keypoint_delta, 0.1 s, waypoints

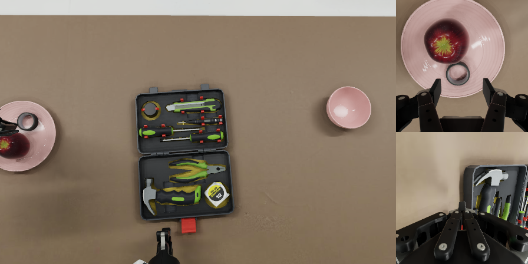R -64 820 -130, -3 86 51, -6 -51 86, 0. L -480 766 151, 3 100 8, -89 -1 46, 62. Camera 869, 2 99 16, 100 -2 0

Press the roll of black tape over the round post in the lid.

R501500501498498502498502494 L507496507508501498501499503
